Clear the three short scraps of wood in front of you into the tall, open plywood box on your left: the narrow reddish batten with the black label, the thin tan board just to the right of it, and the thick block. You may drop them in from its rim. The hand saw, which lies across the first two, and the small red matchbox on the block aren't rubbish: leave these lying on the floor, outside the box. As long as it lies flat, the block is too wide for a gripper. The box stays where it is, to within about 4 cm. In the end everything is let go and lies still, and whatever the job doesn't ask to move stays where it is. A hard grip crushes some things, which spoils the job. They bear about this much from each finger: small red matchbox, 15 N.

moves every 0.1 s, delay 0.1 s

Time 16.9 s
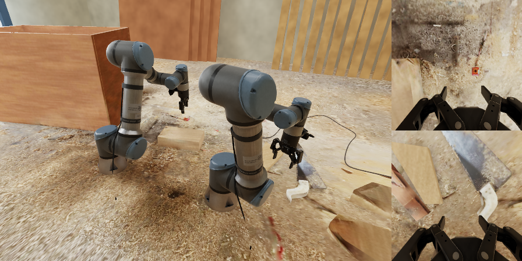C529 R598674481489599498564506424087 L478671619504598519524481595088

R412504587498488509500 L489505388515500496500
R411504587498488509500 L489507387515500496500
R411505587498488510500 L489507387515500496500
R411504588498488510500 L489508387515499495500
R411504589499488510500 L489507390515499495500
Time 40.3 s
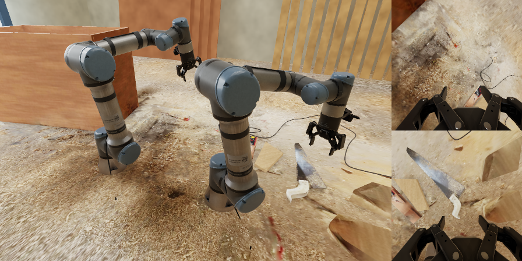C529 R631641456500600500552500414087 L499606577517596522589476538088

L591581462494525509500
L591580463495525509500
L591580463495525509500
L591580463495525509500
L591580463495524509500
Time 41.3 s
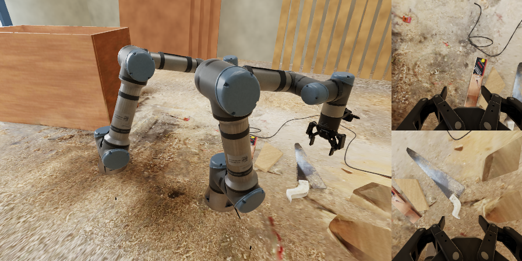C529 R631641456500600500552500414087 L555651557508599506599493489088

L582583465494527510500
L567582471495521508500
L554582476496514506500
L534573484498508504500
L520565489499504503500
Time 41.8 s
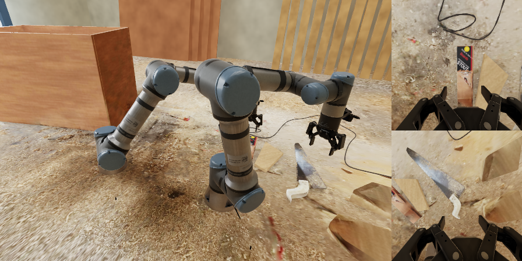C529 R631641456500600500552500414087 L577674548501600501595499468088

L510547494
L503532497
L500520498
L498513499
L497510499
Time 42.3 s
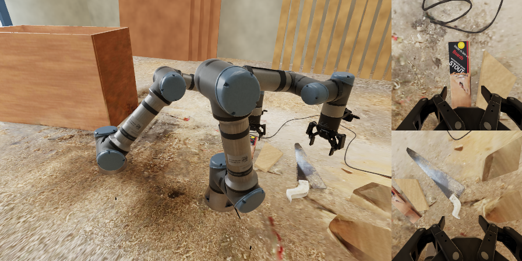C529 R631641456500600500552500414087 L580683547501600501594499467088

L497508499
L497507499
L498505499
L499503499
hold
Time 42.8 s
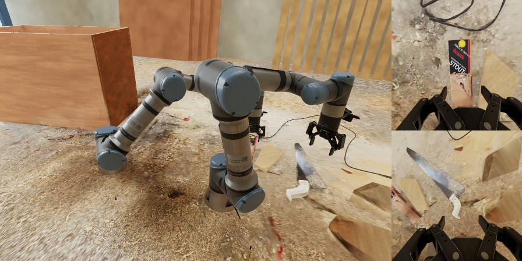C529 R631641456500600500552500414087 L580686547500600500594501467088

hold
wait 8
L499504501
L498508502
L497518502500499499500
L496528503
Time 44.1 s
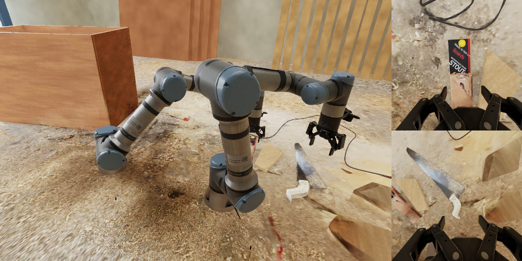C529 R631641456500600500552500414087 L580686547500600500594500467088

L496535503
L497541502
L498538501
L498534501
L498525500
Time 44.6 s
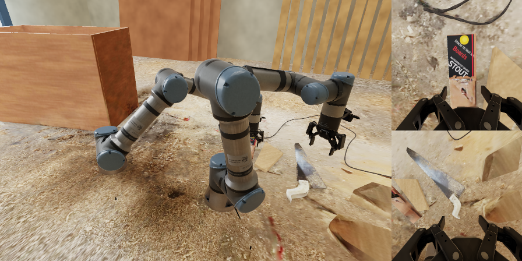C529 R631641456500600500552500414087 L579696547501600501594500467088

L499517501
L499511500
L499507501
L499505501
L499504500
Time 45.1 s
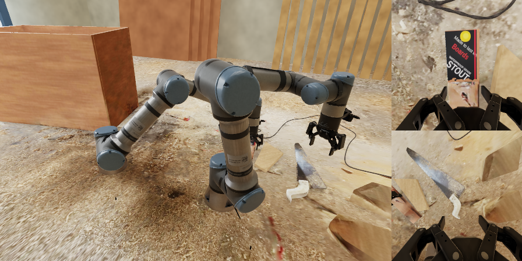C529 R631641456500600500552500414087 L579699547501600501595500467088

L499503500
L499502500
hold
hold
hold
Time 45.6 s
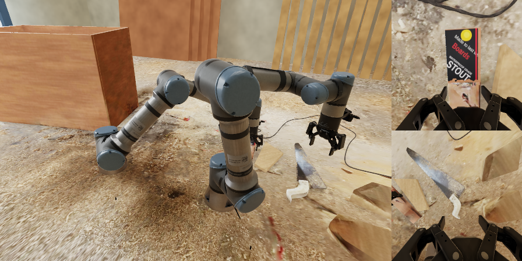C529 R631641456500600500552500414087 L579700547500600500595500467088

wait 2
L500499500500500500460
L500499500500500500460
L500499500500500500460
hold
L500499500500500500460
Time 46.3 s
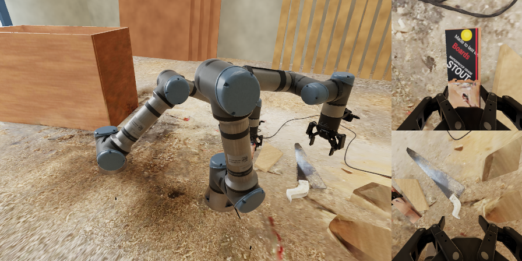C529 R631641456500600500552500414087 L579700547500600500595500467074

L500499500500500500460
L500492500500500500460
L500486500500500500460
L500469500
L501454501
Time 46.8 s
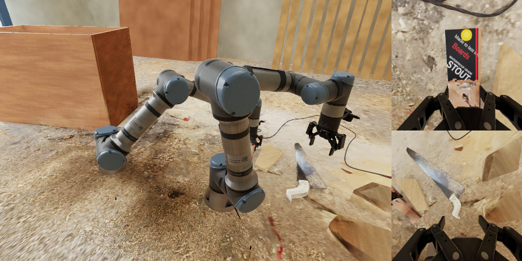C529 R631641456500600500552500414087 L578699547500600500595500467074

L501452501
L501455501
L501468501
L501479501
L501487501
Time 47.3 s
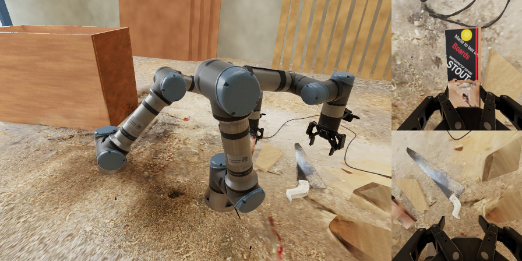C529 R631641456500600500552500414087 L578687547500600500595500468074

L501493500
L501496500
hold
hold
hold
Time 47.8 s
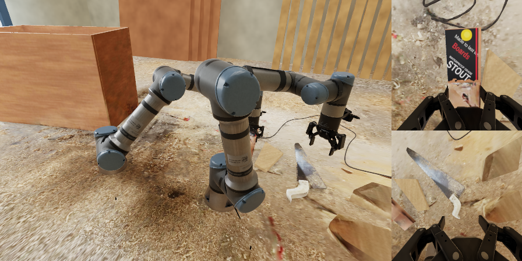C529 R631641456500600500552500414087 L579685547500600500595500468074

hold
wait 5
L493495502500498500490
L486488505500496499490
L469469512501491497490
L454450519502487495490
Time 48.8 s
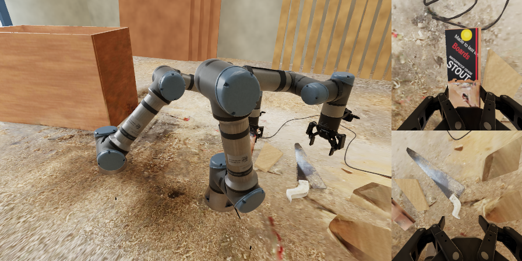C529 R631641456500600500552500414087 L577684548501600500595500469074

L439436525503483494490
L428426528504481493490
L422421531504479492490
L418418532504478492490
L417417532504478491490
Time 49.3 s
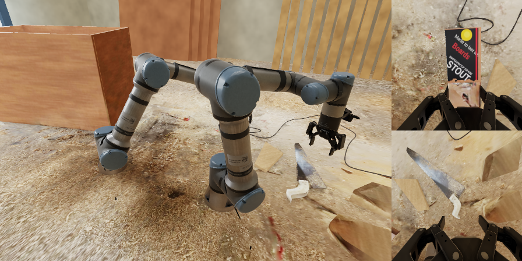C529 R631641456500600500552500414087 L557664555507600504599494487074

L416416532504477491490
L416416532505477491490
L415416532505477492490
L415417531504478492490
L414417531504478492490
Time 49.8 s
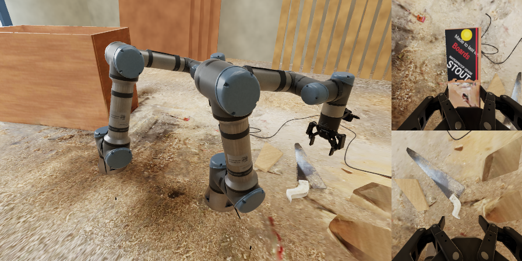C529 R631641456500600500552500414087 L532639565514598511598485510074

L415417531504478492490
L415417531504477492490
L415417531504477491490
L415417531504477491490
L414417531504477491490
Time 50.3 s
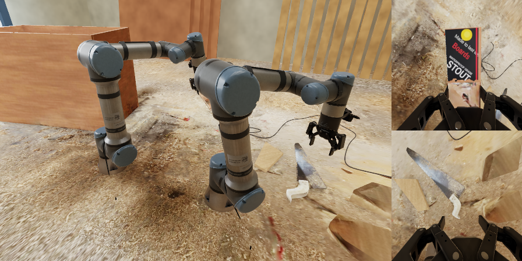C529 R631641456500600500552500414087 L506614575519596519592476532074

L414416530504478492490
L415415530504478492490
L415415530505478492490
L415415530505477492490
L415415530505477491490
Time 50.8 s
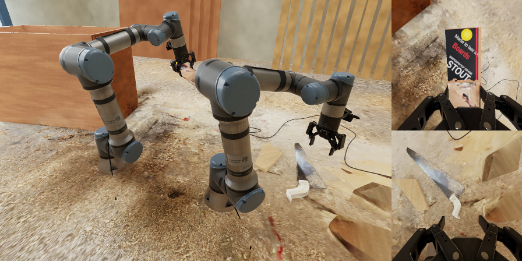C529 R631641456500600500552500414087 L481589584521594528580467551074

L415415530504477491490
L415415530504477491490
L415415530504478492490
L414415530504478492490
L414416530505478492490
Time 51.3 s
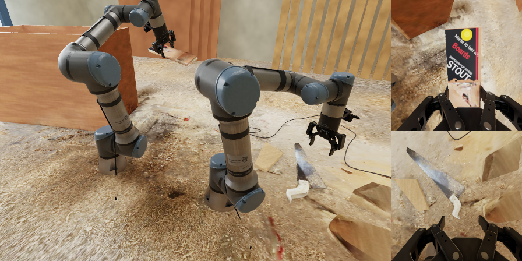C529 R631641456500600500552500414087 L455564594521590537562458566074

L414416530505478492490
L412420531505477491490
L410424532505477491490
L405431535504476491490
L402437536504476491490
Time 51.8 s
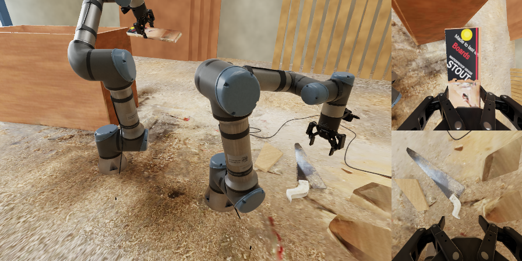C529 R631641456500600500552500414087 L429539604519586547541450576074

L398446539505476494490
L395453541506475496490
L391463543506475498490
L389471544506474499490
L387481545506475500490
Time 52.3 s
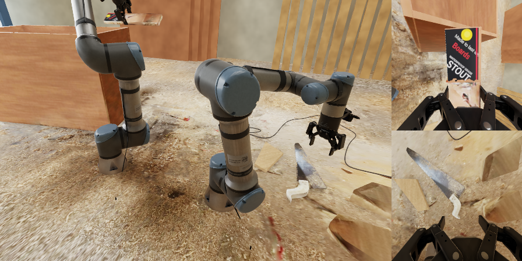C529 R631641456500600500552500414087 L397525616511583555518444581074

L386488547506475500490
L386494547506475501490
L386498548506475501490
L386500548506475501490
L386501548506475501490
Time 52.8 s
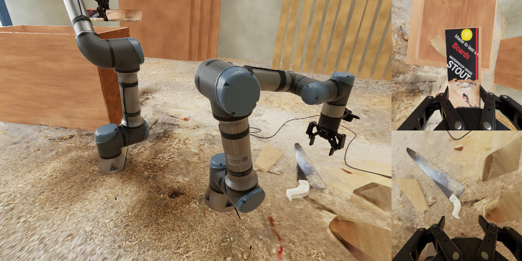C529 R631641456500600500552500414087 L363523630495579561497439579074

L385501548507475501490
L385502548507475501490
L385502548507475500490
L386503548506475500490
L392510547506476500490
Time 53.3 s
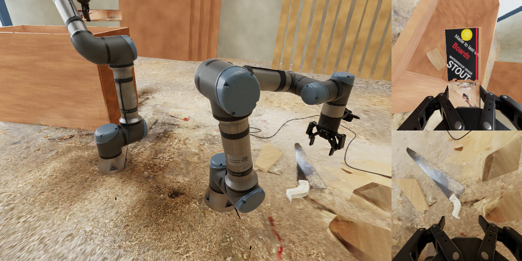C529 R631641456500600500552500414087 L329524645478575562478434572074

L398517546506478501490
L418534541504483501490
L435548538503489501490
L455551530502494500490
L470550523501497500490
